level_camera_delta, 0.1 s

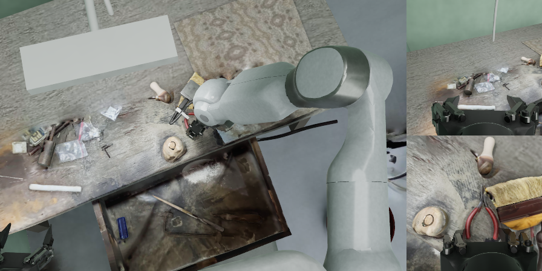R -11 1319 377, -14 99 10, 58 0 82, 63. L -374 1106 89, 3 58 82, 100 -1 -3, 89. Camera 1330, 0 97 25, 100 0 0

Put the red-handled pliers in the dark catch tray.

R499499497500500500459
